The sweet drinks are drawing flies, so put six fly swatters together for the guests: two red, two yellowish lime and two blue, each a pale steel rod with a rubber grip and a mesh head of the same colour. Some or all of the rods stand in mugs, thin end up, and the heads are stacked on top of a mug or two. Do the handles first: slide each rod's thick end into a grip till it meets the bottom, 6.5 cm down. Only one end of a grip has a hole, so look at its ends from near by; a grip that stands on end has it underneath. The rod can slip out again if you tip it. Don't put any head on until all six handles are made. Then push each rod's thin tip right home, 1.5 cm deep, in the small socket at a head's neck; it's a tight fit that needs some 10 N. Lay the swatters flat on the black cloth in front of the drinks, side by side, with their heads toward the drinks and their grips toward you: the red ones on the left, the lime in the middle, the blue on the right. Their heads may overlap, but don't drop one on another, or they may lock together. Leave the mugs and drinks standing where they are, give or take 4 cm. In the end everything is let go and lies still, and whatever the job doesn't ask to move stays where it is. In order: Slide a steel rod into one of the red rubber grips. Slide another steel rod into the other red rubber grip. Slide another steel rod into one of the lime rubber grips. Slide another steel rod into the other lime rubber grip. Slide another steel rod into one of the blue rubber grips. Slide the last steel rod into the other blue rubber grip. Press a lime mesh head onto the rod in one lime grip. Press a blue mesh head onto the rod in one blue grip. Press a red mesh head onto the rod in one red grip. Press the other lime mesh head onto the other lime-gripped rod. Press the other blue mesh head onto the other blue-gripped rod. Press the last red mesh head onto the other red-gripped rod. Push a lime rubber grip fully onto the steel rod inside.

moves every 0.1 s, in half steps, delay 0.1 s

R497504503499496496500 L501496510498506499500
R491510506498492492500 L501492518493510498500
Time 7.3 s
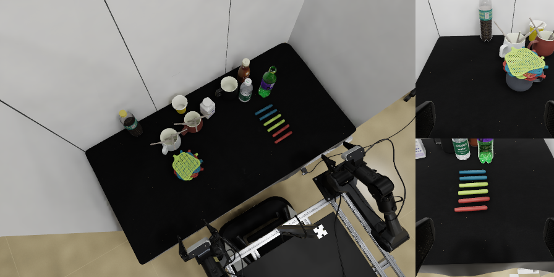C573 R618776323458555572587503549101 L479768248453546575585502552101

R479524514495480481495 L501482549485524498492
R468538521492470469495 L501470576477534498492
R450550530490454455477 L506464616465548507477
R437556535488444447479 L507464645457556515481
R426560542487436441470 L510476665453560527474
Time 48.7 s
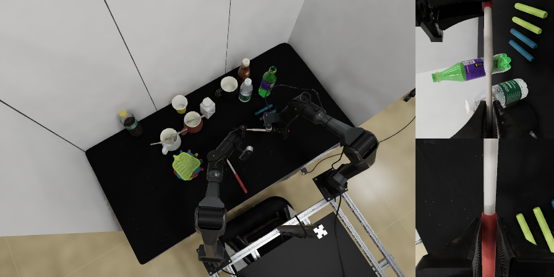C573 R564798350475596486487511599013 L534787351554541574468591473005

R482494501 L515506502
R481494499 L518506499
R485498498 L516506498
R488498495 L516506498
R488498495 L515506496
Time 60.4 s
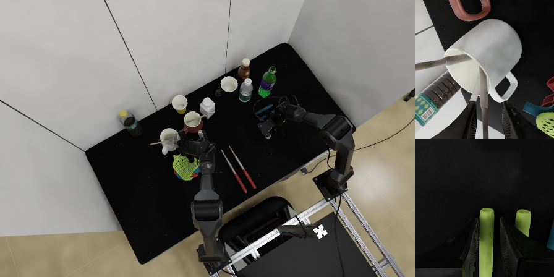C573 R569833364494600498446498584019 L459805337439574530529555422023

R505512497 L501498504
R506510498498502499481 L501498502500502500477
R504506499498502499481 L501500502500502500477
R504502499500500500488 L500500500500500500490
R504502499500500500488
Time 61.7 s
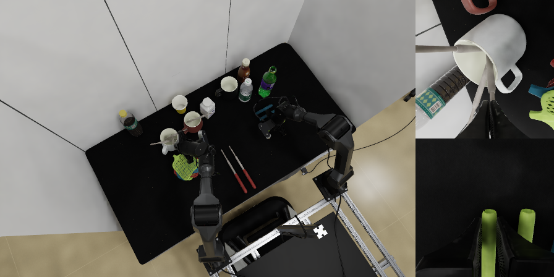C573 R570834364494600498446499584012 L459798334440573533527557423000

R505446488493504506490 L486446440
R510442483488510511490 L485440434
R517446477483516521490 L493436427499502498500
R522450472479520524490 L507436426501508498500
R523454469477524529490 L555464450514530492500
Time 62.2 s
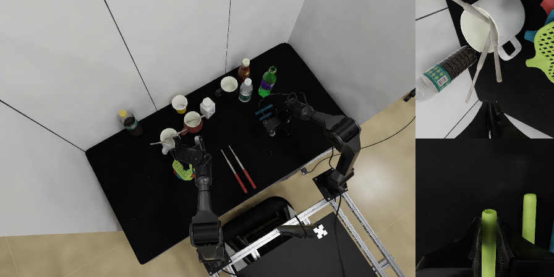C573 R574825362486599491454502589012 L457784323441572536526559423000

R522456472477526531490 L599492476528550487500
R517456469477528531490 L636520520538568478500
R512456468477528531490 L654532553540576473500
R504454466477528531490 L656534575540578471500
R497454464477526531490 L659534585538580471500
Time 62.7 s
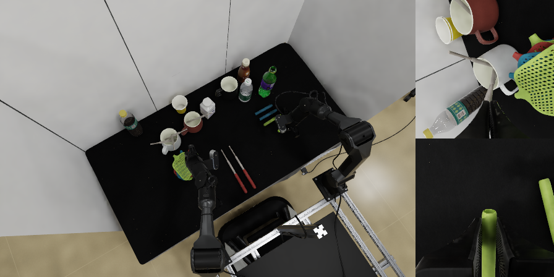C573 R580819356465592481474510596012 L479787325472567569504573431000

R489454466481522530490 L660534589536580470500
R483456465482520527490 L659538587532582471500
R475460469485514522490 L655540579532580471500
R468462473487512520490 L649538573532580471500
R466468482491506515490 L635528558531568475500
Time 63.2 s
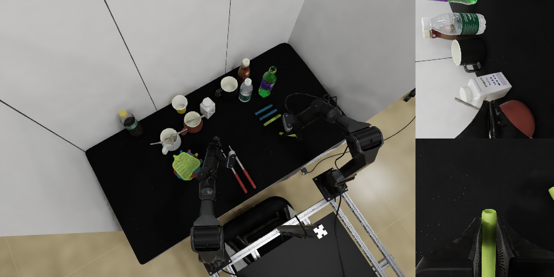C573 R578813351448583477487519597012 L511796343528550582487587452000

R466474488496502509490 L623520542528554480500
R471478491498498507490 L589510522518532489500
R475480492 L567504511511516493500
R481482497 L538496504505504495500
R483482498 L519494503
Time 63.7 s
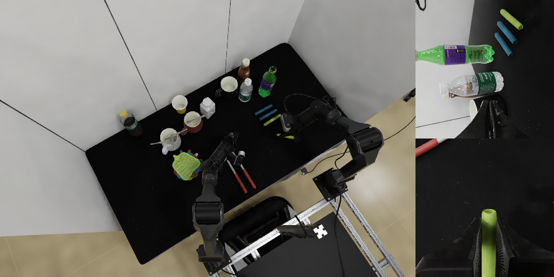C573 R575812349446581476488521597012 L527800347551538577483592465000

R485482500 L509494504
R485482500 L507496502
R488482501 L507496502
R488482501 L506498500
R489486499 L506498500
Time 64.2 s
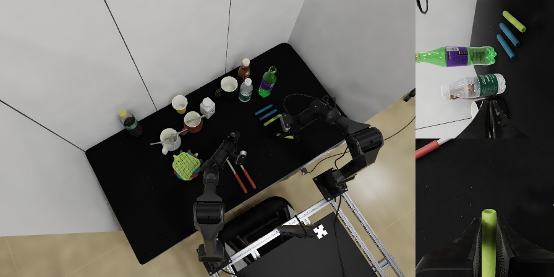C573 R574811350445580476488520597012 L528799348551538578485593465000

R493490498 L504498501
R496494499
hold
hold
hold
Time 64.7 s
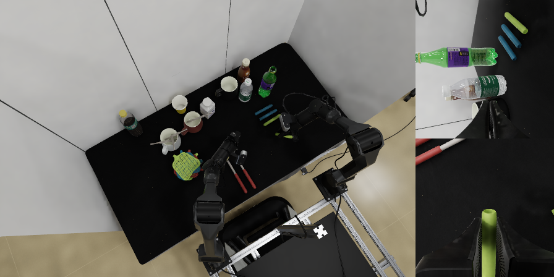C573 R573810349444580476487520597012 L528799348551537578485593466000

hold
L491498498497496503500
L482498496495492505500
L457492486487482512514
L432488476482472519507
L400484456474456527510
L377482441469446533505
L356484430468436537513
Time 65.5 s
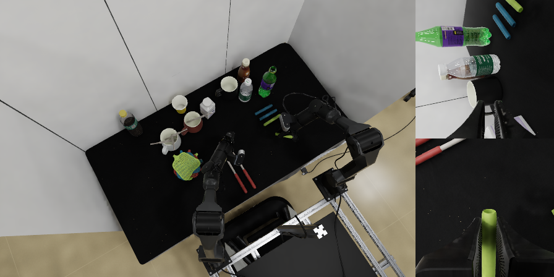C573 R573810349444580476487520597012 L516794344530549582483587454013

L346486426469432539509
L338492427468434544510
L335496429466432544506
L334498436465436546500
L332494443465438546500
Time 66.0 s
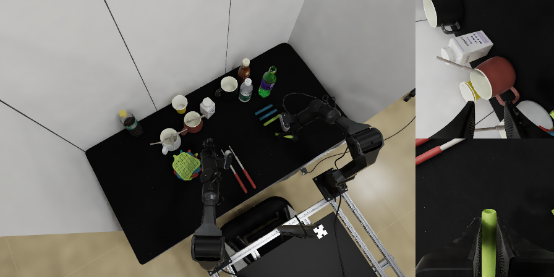C573 R573810349444580476487520597012 L487792332480567571487570430026

L352496456471448539500
L371504465474458534500
L412514482481474523500
L441516495488486516500
L464510497494492510500
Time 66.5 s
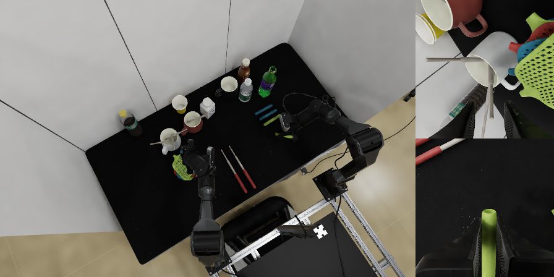C573 R573810349444580476487520597012 L466793327452570553494558418026

L476504496496496507500
L482498494498496507500
L484496494497496505500
L484496494497496505500
L484498494497496505500
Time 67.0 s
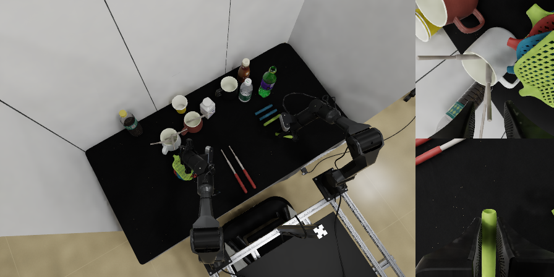C573 R573810349444580476487520597012 L465794328452570553494557418026

L486500495
L490500494
L493498496
L495498497
L498498499
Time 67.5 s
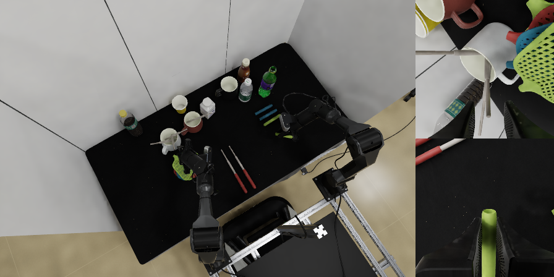C573 R573810349444580476487520597012 L464794327450570551494556417026

L500500500
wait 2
L498506507
L495514512502502499500
L487526522
L483534529
L483534531
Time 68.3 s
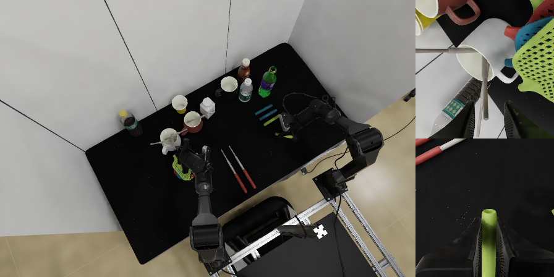C573 R573810349444580476487520597012 L461797329448570550494555417026

L487530530
L490524525
L493520522
L495516520
L496512518
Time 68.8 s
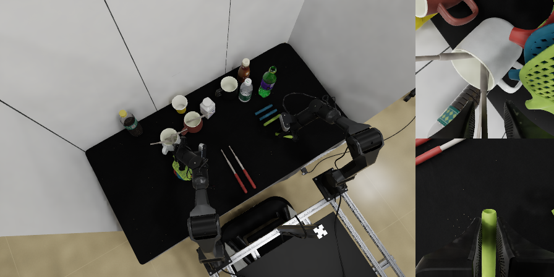C573 R573810349444580476487520597012 L457802333448570550494555417026

L500510515
L501508512
L504504509503502497496
L506502507
L506502507
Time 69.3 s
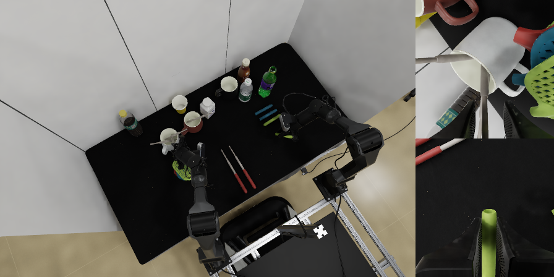C573 R573810349444580476487520597012 L456804334448569550494555417023

L506502507
L506502507
L505502505
L503502503502502499477
L502500501500500500477
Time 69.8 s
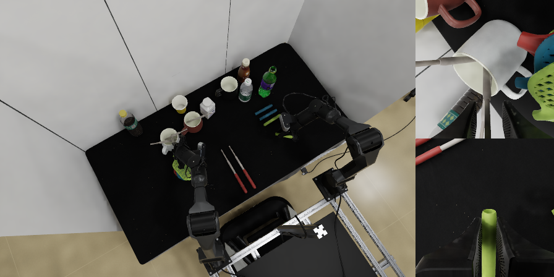C573 R573810349444580476487520597012 L457804335450569552494557418010

L500502500500500500490
hold
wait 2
R499500498 L504492491
L504484484
R499500496500498500490 L507470473
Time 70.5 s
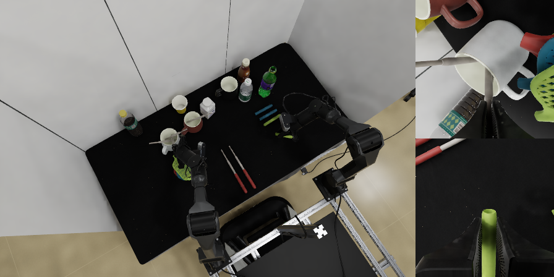C573 R573810349444580476487520597012 L457803335450569552493557418004

R500500494 L509456464
R499500490500496500490 L514444457
R499500488501494502490 L515440453
R497502482501492502490 L517434446
R498502478499490502490 L518430442
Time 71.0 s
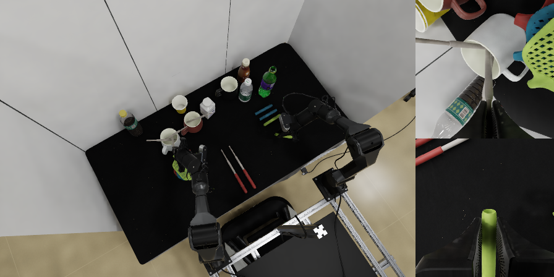C573 R573810349445580476485519597012 L459792328450568553492558419004

R497502474499488502490 L536434439504506499497
R497502472497488503490 L552440439507516496497
R494500469497484505490 L592472455522538490497
R492498469497482505490 L621498474533556485497
R489496468499482504490 L646520499539570473497
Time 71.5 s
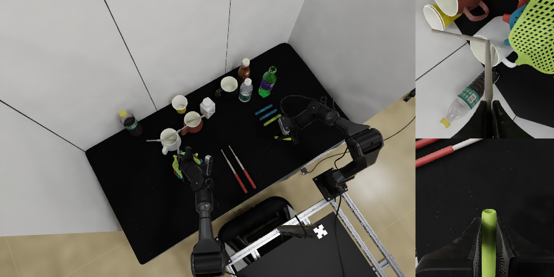C573 R571809345445578471476519595012 L471784317461565565484565426004

R489496468499482504490 L652522514537576468497
R490494470499484504490 L649520523529576461497
R490494471499484504490 L641516525522576459497
R488494478499490502490 L630520524513576453497
R487494483499494502490 L623526522503576448497
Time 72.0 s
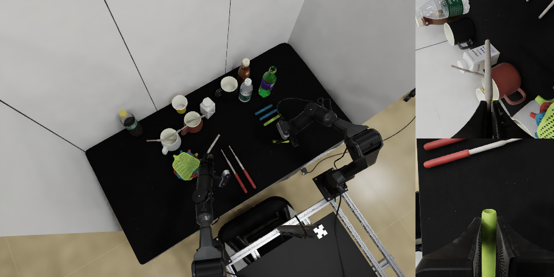C573 R569809340447577466467518593012 L499789321516553583470583453004

R487494489 L608520517499572442497
R487494491 L599510514499570440497
R490496494 L589504510498560447497
R491496496 L587502508499550455497
R492496500 L568500509501530471497
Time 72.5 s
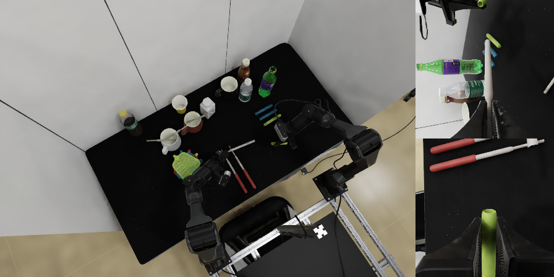C573 R567808338447577464465518592012 L518794324567539563484590460004

R494496502 L556498510502514483497
R495498503 L535494507502506493497
R497498503 L519490508
R497498503 L508490506
L505492505
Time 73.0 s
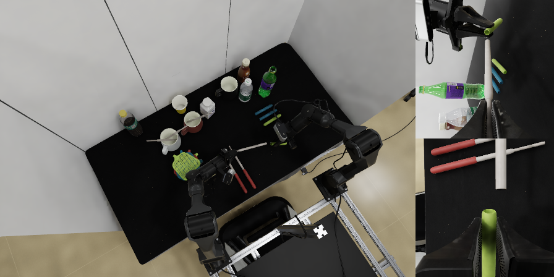C573 R566808338447577464465518592012 L524795325574536558486591461004

L503492505
L503494503
L501496504
hold
hold
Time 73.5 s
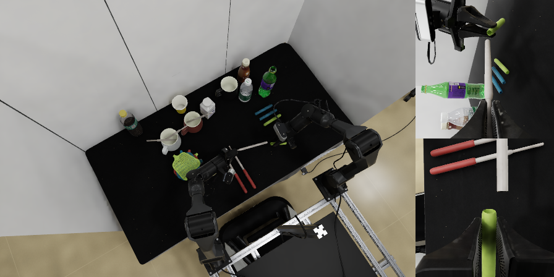C573 R566807338446576464465518592012 L525794326574534558487592462004

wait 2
R493500506
R486500510
R482500511
R483502506
R486504502
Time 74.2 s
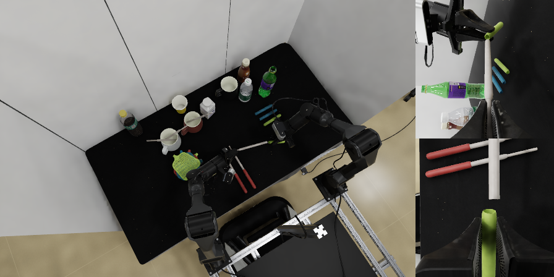C573 R564806340446577466465516592012 L525794326574534558487592462004

R489504497
R493506496
R497506497
R499506498
R499506498
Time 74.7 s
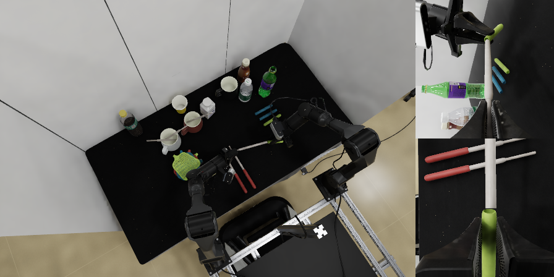C573 R562806340446577466465517592012 L525794326574534558487592462004

R499506498
R499506498
R499506498
R500504500
hold
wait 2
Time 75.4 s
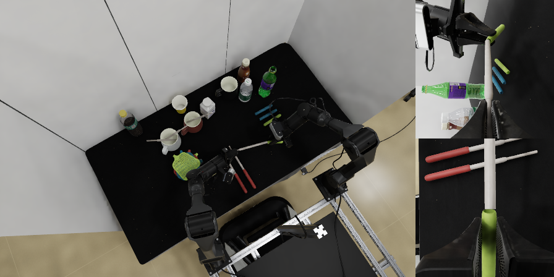C573 R562807339446577465465518592012 L525794326574534558488592462004

hold
R498500499
R496500499
R493498498
R491496498
R496494499
R498492501
R500490500
R502488501
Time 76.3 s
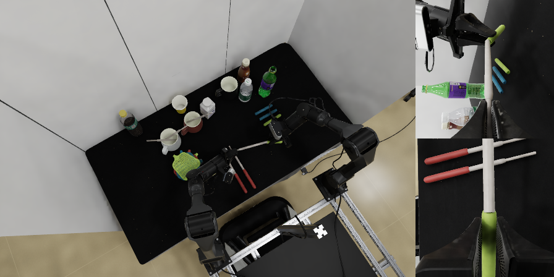C573 R561806340446577465466518592012 L525794326574534558488592462004

R504488501
R504486501
R504486499
R503488497
R503490497
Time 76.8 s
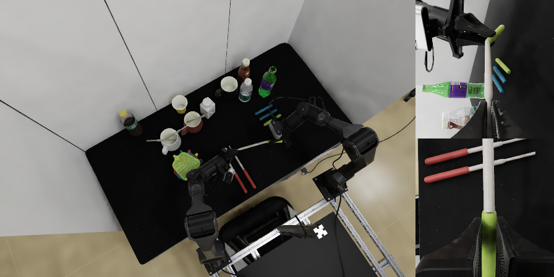C573 R561806340447577465465518592012 L525794326574534559488592462004

R501490498
R503490497
R503492497
R501494498
R501496498
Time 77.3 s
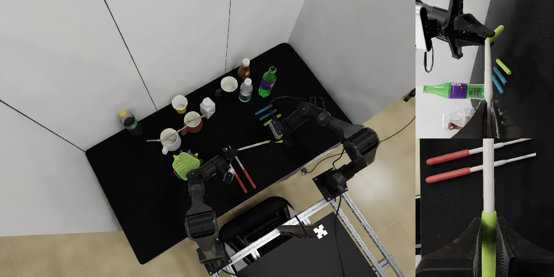C573 R562805340447577465465518592012 L525793326574533558488592462004

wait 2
L498504499
L498504499
L498504499
R498498501502498493490 L498504499
R496494499505498488490 L498504499
R494494500509496479490 L498504499
R492494502513494472490 L498504501
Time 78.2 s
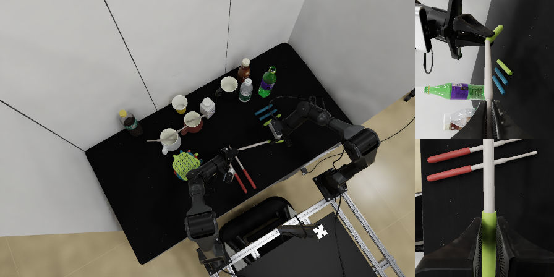C573 R562804339451580465465518592012 L525793326574533558488592463004

R490494501516492467490 L498506501
R487496499518492464490 L498504501
R487498497515494469490 L500504500
R485502498510494475490 L500504500
R487504497506496484490
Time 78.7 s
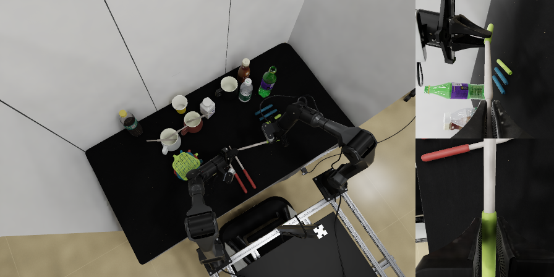C573 R560803339472592472464517592012 L525793326574533558488592462004

R489504499502498493490
R492504500
R492504500
R492504500
R492504500
R494504500
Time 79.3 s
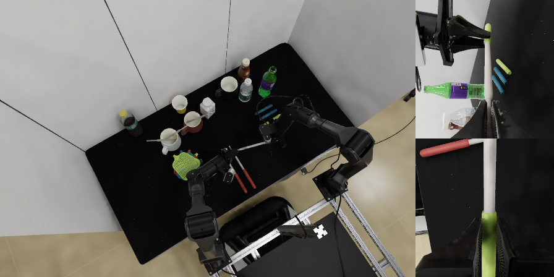C573 R560803339476593473464517592012 L525793326574534558488592462004

R494502502
R496502501
hold
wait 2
R494498500501500498509 L507500502500500500509
R489498497500502494500 L514502505
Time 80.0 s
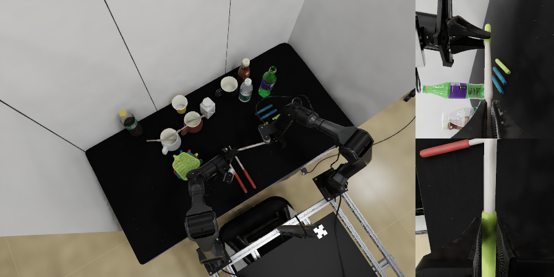C573 R559804339476593473463518591012 L525794326574534558488592462004

R482496494 L520504507
R481494492 L525502508
R481492492 L525500510
R480492495 L525498510
R484492496 L523498508
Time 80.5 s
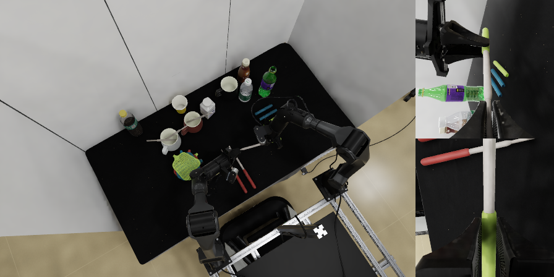C573 R555803337478594473465518592013 L529796327573535558487591461005

R487494497 L521498509
R496496501 L512496507
R501498504 L503494503
R503498503 L501492502
R503498503 L502492501
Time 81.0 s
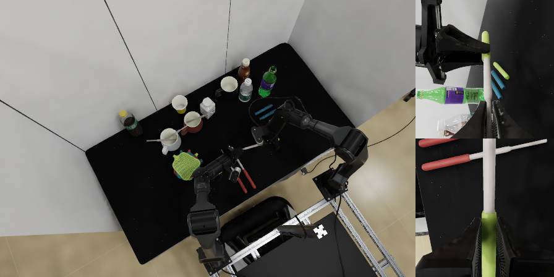C573 R553802336478594473465518592013 L531796327573535558487591461005

R503496503 L502492501
R503498503 L502492501
R503498503 L502492501
R503498503 L502492501
L502492501
L502494501
L502494501
L502494501
L502494501
L502494501
L502496501
L501496502
L501496502
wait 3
R500500500500500500490 L500498500499500498538
L500498500499500498538
L500498500501500498525
L500498500502498499505
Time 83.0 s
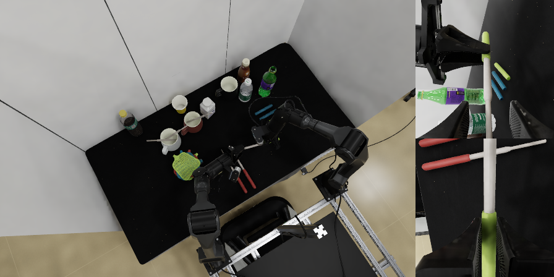C573 R553802336478594473464518592012 L531796327574534558488591461042

hold
hold
hold
R510506506 L489498490
R518510514 L481494482
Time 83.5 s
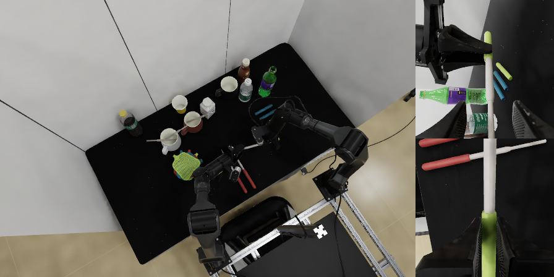C573 R553802337478594473465518592012 L531795327574534558488592462042

R528520522504516493490 L455480464
R535530524511530485490 L435472449
R536534520515554479490 L416480446494484510500
R534534518519570477490 L404494449490466519500
R530532511517578479490 L388514474490444534494
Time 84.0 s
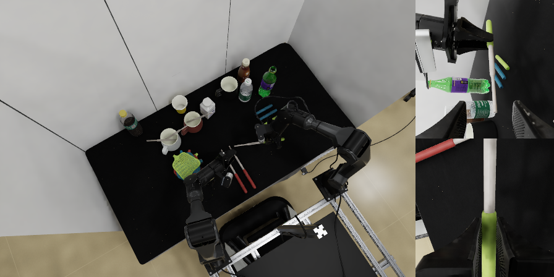C573 R560806340483597483490515598012 L518791319568536564489591460042

R526532504516580481490 L374528500489430544495
R524534498515582486490 L351530524488424551494
R523538494514582490490 L337522534489422553500
R524544488511582493490 L327512541486426557494
R525548483507582496490 L320502545483428560500
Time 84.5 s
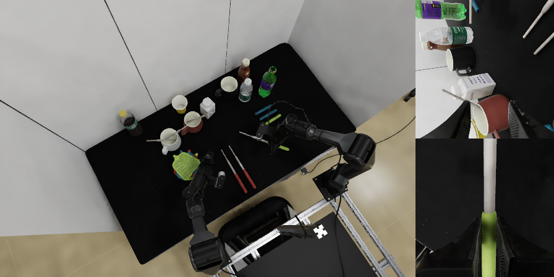C573 R564812339489599499541506591012 L494796322522555581482584448033

R529560476503580495490 L317494550472432559495
R530570472501580496490 L318498548461436558500
R527580470499566496490 L327500541449442550500
R524588473498552494490 L333502535441446544500
R516578483499528496490 L357508521443454534500
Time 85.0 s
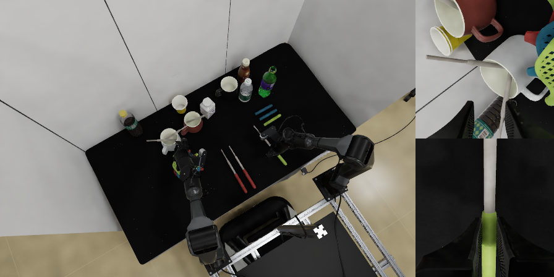C573 R571826334495600504584502554012 L455795335460568561481559421028

R508564492499512498490 L374514508449458526500
R503546497 L411520500465474515500
R504534499 L440524499480484509500
R504522499 L466516496491494504500
R506516498 L481506497497496503500
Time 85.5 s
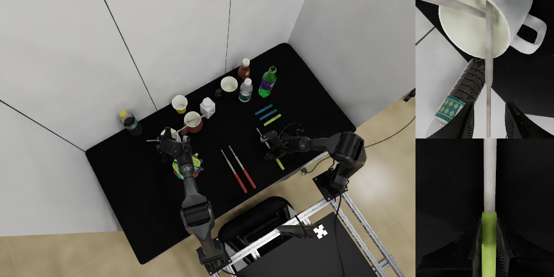C573 R571834333495600505587502549012 L439800338444574537490538408028

R508512498501498498515 L484496496
R508512498501498496515 L487494497
R508512498499498496512 L489494497
R507512496 L489494497
R505508497 L491494496
